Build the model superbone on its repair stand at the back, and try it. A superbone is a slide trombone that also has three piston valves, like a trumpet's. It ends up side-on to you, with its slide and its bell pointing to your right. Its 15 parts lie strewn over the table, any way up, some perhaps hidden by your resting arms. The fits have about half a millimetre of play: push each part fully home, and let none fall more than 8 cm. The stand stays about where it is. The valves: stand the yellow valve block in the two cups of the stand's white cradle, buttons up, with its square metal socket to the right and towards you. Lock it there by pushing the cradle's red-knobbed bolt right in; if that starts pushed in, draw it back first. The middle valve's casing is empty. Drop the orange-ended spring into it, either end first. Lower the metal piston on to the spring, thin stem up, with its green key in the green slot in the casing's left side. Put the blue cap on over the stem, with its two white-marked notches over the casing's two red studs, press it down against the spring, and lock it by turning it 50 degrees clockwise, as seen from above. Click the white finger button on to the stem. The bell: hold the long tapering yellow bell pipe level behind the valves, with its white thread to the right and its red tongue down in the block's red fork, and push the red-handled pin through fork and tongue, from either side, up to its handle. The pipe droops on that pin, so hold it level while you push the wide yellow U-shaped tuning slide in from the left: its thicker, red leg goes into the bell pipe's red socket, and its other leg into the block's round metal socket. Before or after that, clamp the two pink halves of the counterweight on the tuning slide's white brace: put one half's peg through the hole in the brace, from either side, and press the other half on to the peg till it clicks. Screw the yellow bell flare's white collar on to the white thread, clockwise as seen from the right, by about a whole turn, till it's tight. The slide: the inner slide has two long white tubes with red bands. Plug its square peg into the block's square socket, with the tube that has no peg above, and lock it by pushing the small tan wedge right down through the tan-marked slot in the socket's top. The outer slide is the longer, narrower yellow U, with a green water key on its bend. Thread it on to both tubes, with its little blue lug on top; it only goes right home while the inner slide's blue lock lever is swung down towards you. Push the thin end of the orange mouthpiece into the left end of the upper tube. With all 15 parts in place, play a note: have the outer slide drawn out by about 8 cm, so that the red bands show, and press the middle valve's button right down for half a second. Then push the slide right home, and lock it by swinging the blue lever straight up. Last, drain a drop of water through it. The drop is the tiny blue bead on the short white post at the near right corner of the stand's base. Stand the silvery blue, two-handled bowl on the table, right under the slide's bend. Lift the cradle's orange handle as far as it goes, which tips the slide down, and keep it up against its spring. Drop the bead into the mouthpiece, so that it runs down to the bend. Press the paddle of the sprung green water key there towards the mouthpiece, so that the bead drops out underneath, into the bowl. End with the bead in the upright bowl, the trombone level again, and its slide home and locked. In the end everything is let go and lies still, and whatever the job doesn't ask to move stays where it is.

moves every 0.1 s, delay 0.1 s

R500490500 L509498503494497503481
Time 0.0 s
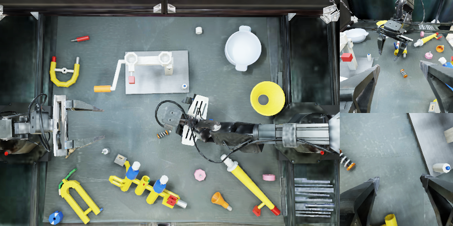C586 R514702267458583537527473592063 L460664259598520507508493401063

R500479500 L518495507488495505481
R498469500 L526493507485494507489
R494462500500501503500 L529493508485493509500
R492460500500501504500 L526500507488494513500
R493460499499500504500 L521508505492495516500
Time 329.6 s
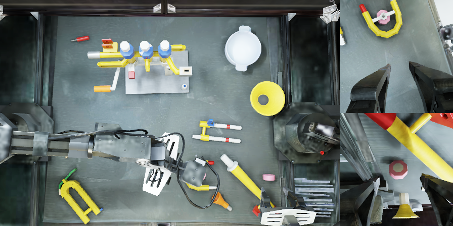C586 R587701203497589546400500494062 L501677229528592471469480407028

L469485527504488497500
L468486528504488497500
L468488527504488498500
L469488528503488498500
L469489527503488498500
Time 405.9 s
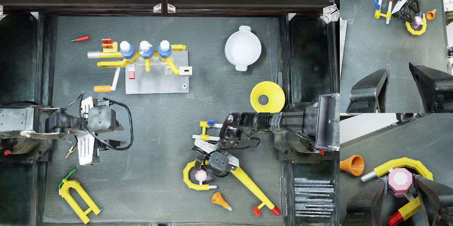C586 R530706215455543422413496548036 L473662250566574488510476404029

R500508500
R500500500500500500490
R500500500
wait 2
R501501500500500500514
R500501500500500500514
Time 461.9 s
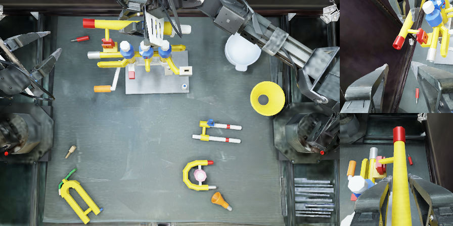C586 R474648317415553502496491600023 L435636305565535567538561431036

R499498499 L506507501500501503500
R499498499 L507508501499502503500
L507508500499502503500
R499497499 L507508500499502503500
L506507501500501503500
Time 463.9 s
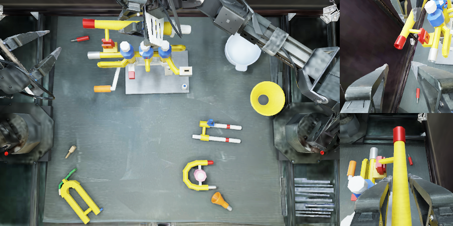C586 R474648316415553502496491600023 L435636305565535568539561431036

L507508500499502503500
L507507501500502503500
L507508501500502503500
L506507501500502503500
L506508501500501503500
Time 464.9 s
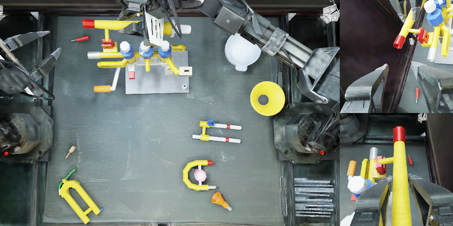C586 R474648316415553502496491600023 L435636305565535568539561431036

L507507500500502503500
L507508501499502503500
L507508501500502503500
L506508501500501503500
L506508502500501503500
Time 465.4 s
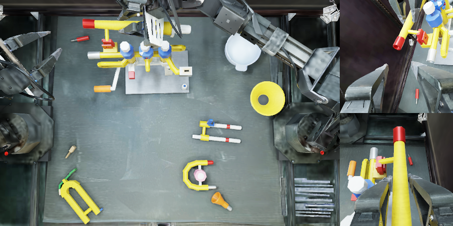C586 R474648316415553502496491600023 L436636305565535567539561431036

L506509501499501504500
L506509500499502504500
L506509500499502504500
L506508501499501503500
L506508501499501503500
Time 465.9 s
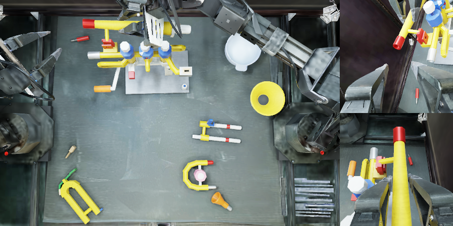C586 R474648316415553502496491600023 L436636304565535567538561431036

L506507502500501503500
L507491507498500507500
L507474513495498510500
L508467520492496514500
L508468524489495516500
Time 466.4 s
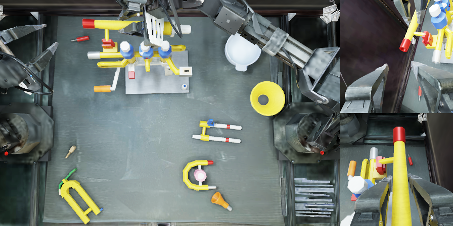C586 R474648316415553502496491600023 L436629307562541567536561430036

L507477526487495518500
L506484528486495519500
L505496528485495519500
L505504527485495518500
L503515526485496518500
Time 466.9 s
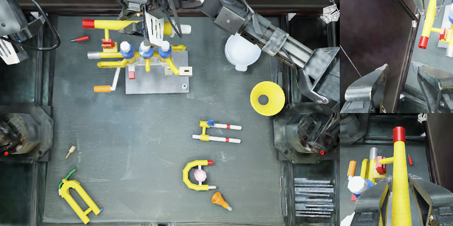C586 R474648316415553502496491600023 L436618317543566561529554421036

L501523525484496518500
L500533524483496517500
L499540522483497516500
L500531515489499511500
L500532512490499509500
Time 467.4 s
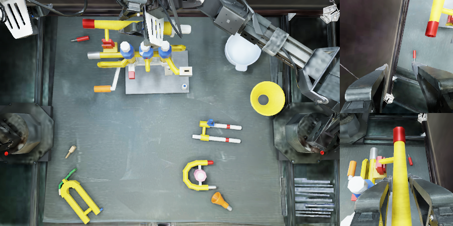C586 R474648316415553502496491600023 L434627326523586545525540412036

L500538512489499510500
L498541513489499510500
L498543511489500509500
L497545510489500509500
L496550508489499509500
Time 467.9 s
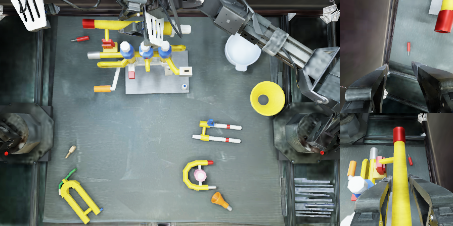C586 R474648316415553502496491600023 L433642331512594531523528407036

L496552506489500509500
L496552506489500508500
L496551506489500507500
L495551504490500506500
L495552503491501506500
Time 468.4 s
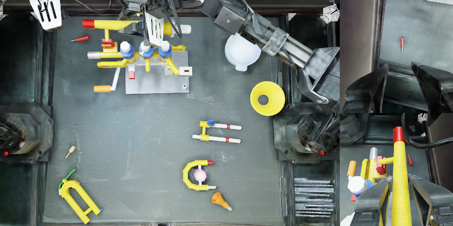C586 R474648316415553502496491600023 L431661334504598517524516404036

L495551502491501506500
L496551501491501506500
L496551500491501505500
L496546499493501505500
L496544498494501504500
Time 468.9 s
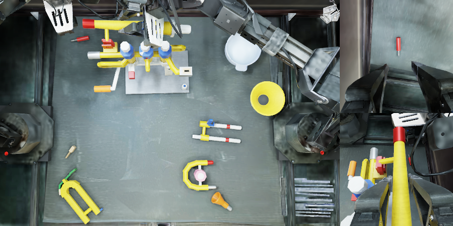C586 R474648316415553502496491600023 L429677335500600508524507403036

L496540498495501504500
L496534497495502503500
L497529497497502503500
L498526496497502503500
L498524496498502503500
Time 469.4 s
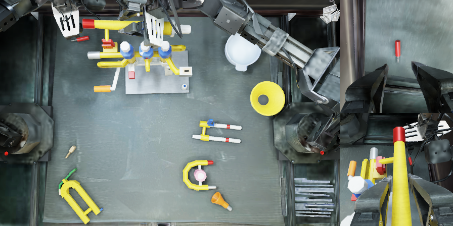C586 R474648316415553502496491600023 L429689336498600503524504403036

L498521495498502502500
L498519495498502502500
L498518496498502502500
L497518495498501503500
L497517495498502503500
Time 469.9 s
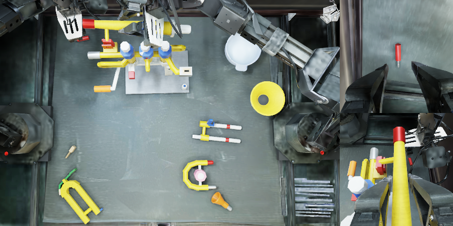C586 R474648316415553502496491600023 L429694336498600503524503403036

L497515496498502502500
L497514495498502502500
L498512495498502502500
L497511495498502503500
L498510495498502503500
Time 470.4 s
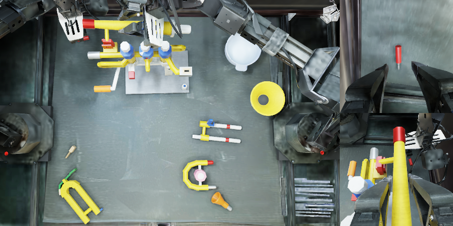C586 R474648316415553502496491600023 L429696336498600503524503403036

L498509495498502502500
L498509495498502502500
L498509495498502502500
L498508495499502502500
L498508495499502502500
L498508495498502502500
L498508495498502502500
L497508495498502503500
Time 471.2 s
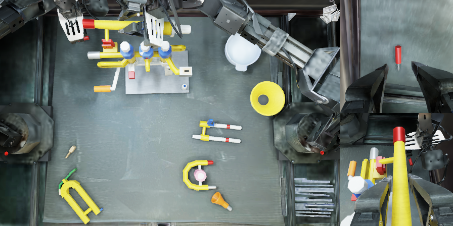C586 R474648316415553502496491600023 L429697336498600503524503403036

L498508496499502503500
L498508495498502503500
L498507496498502502500
L498507495498502502500
L499507496499502502500
L499507496499502502500
L499507496499502502500
L499507496499502502500
L499507496499502502500
L499507495498502502500
L498507495499502502500
L498507495498502502500
L498508495498502502500
L497507496498502502500
L498507496499502502500
L498507496499502502500
L498516496499502503500
L498525496498502503500
L497531495498502503500
L497531494498502503500
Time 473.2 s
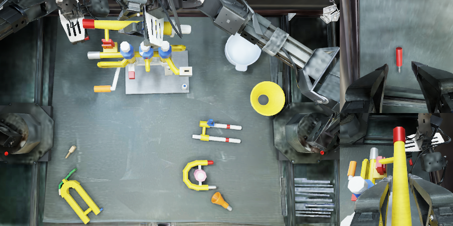C586 R474648316415553502496491600023 L429701336498600503524503403036

L497523494498502502500
L497521494498502502500
L497520494498502502500
L497519494498502503500
L496517494498502503500
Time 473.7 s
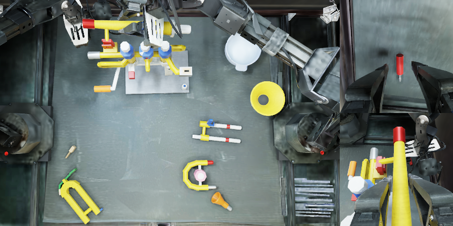C586 R474648316415553502496491600023 L429707336498600503524503403036

L497517494498502502500
L497515494498502502500
L496515494498502502500
L496515494498502502500
L496514494498502502500
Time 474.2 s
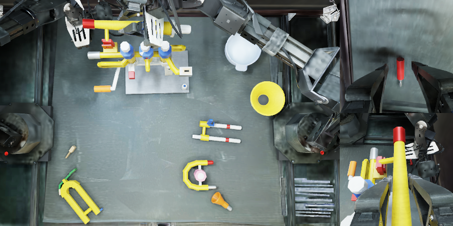C586 R474648316415553502496491600023 L429710337498600503524503403036

L497514493498502503500
L496512493498502503500
L497510493498502502500
L497509493498502502500
L497508493498502502500
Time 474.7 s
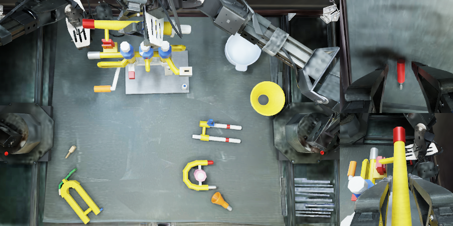C586 R474648316415553502496491600023 L429712337498600503524503403036

L497508493498502502464
L497508493498502503464
L496508493498502503477
L497508493498502502489
L497508493498502502489
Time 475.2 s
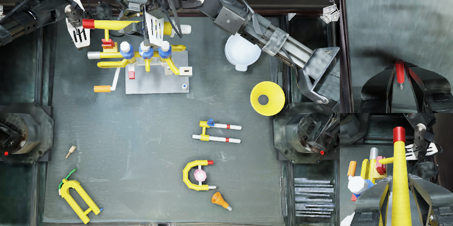C586 R474648316415553502496491600023 L429712336498600503524503403012

L497508493498502502489
L497508494498502502490
L497508494499502502490
L497508493498502502490
L497508494498502502490
L497508493498502503490
L497508494498502502490
L497508493498502502490
L497508494498502502490
L497498493498502503490
L497488493498503503490
L498480493499504501490
L501476495502505499490
L501470499506505495490
L500465501509505492490
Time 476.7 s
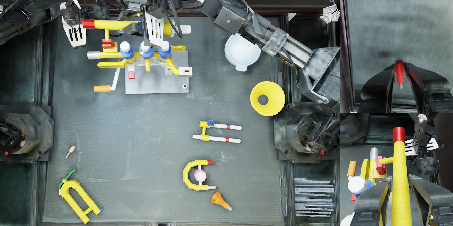C586 R474648316415553502496491600023 L428703335500600504521504402012

L497458502512504489490
L495455504514503487490
L495451504516502487490
L495452503516501487490
L501453497515504489490
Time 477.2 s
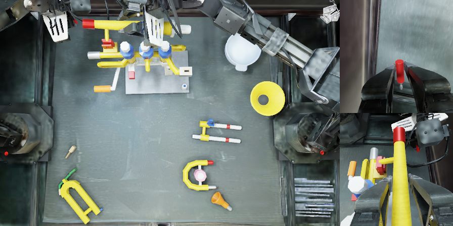C586 R474648316415553502496491600023 L427680338520594527521523405012

L505455493515507491490
L513460485514512493490
L517465478513516495490
L522469472512518495490
L524471470511519496490
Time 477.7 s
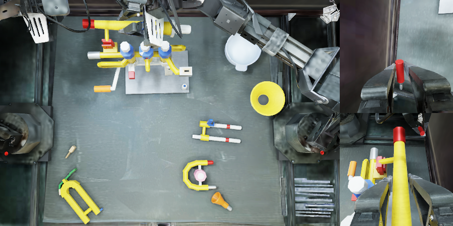C586 R474648316415553502496491600023 L431660335535583543512541410012

L522473468511519496490
L521474467511519496490
L518477467511518497490
L518480466511519498490
L517490467510520500490
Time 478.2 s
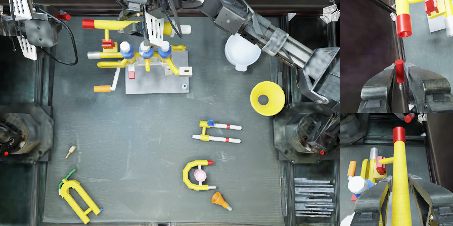C586 R474648316415553502496491600023 L440642321555569547491561421012

L518499468508520502490
L519509470506521504490
L520516471505522505490
L519520472505522506490
L518520471505521506490
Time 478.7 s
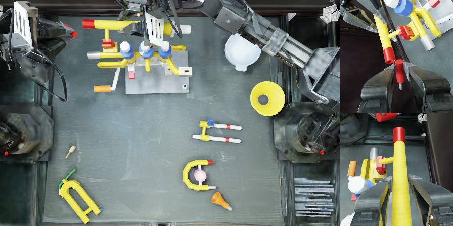C586 R474648316415553502496491600023 L448639309566565538466571438012

L518521472505521506490
L518521474505522506490
L518523477506521506490
L518525477505521507490
L518527477505521507490
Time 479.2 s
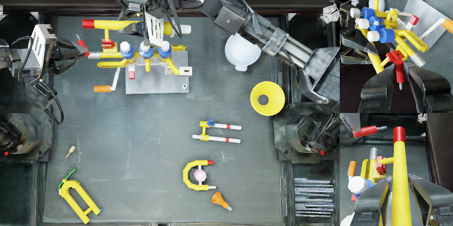C586 R474648316415553502496491600023 L456642298572565525446575462012

L518527477505521507490
L517527476505521506490
L515526476505520506490
L510522483502513505490
L509520485501511505490
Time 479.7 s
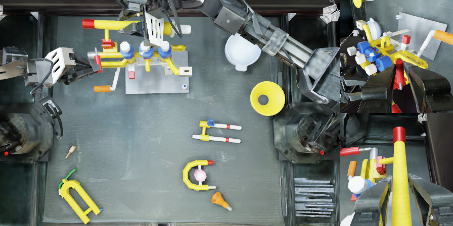C586 R474648316415553502496491600023 L463646289574567512435575488012

L508520486502511505490
L507520487501510504490
L505517491500508504490
L505517494500507504490
L504516499499505504490
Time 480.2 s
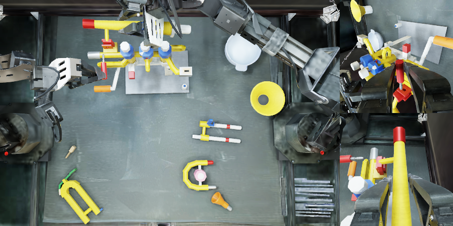C586 R474648316415553502496491600023 L465648286574567507433574499012

L503513503499503503490
L502511505498502503490
L502510507498501503490
L503509507
L503508506
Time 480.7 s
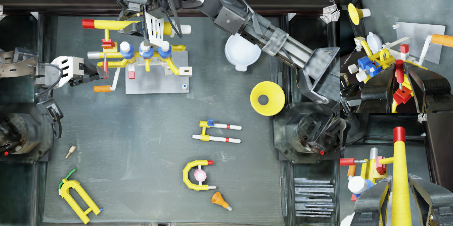C586 R474648316415553502496491600023 L466650288573568505432573501012

L503508506
L503508504
L503508501
L503508499
L503508499
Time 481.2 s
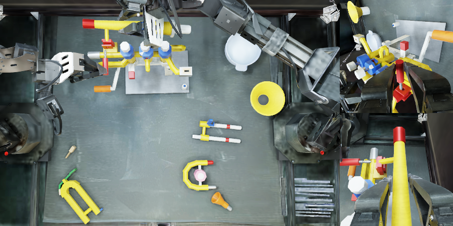C586 R474648316415553502496491600023 L466650289573568505432573501012

L503508500
L503508499
L503508499
L503508500
L503509500
L503508499
L503508499
L503508499
L503509500
L503509500
L502506499
L502505499
L502505499
L502505499
L502505499
L502505499
L502503499
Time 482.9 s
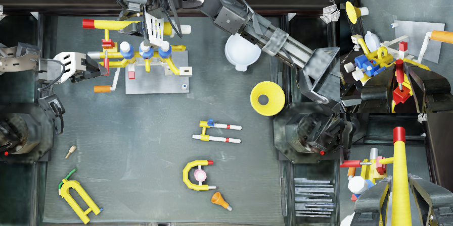C586 R474648316415553502496491600023 L466651290572569504431572500012

hold
hold
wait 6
L502499498
L503497497501499500490
L502499499
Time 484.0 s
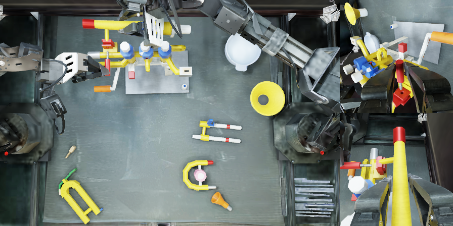C586 R474648316415553502496491600023 L467652289571570504430571501012

L500501502501498499490
L499501506
L498503507501498500490
L497504506
L497503507
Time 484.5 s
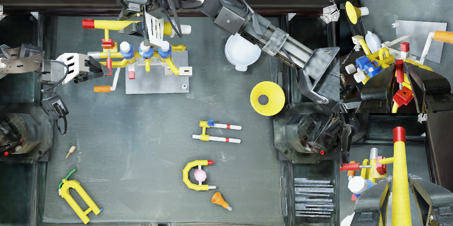C586 R474648316415553502496491600023 L468651289572569505431572502012

L497503506
L498503504
L498502503
L499502502
L499502502
L499502502
L498501503
L498501502
L498501500
L498501498
L498501499
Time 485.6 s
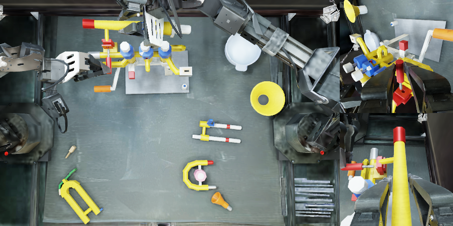C586 R474648316415553501496491600023 L467652291572569506430572501012

L499502500
L499503501
L498503503
L499502502
L498502502
L498502502
